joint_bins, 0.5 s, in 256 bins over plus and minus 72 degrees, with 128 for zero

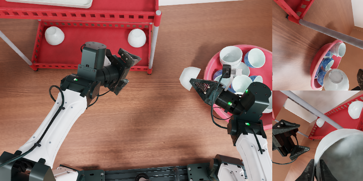R joints -16 57 21 17 -63 39, 284 -169 224, 65 75 -16, 35 -47 -81, 5. L joints -21 85 61 -22 29 -73, 346 33 204, 40 -67 -62, 46 -44 77, 96. Camera 33 38 899, 33 -2 -95, -6 -100 0

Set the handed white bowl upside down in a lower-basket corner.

147 153 123 185 128 169 1 120 135 135 126 145 111 255
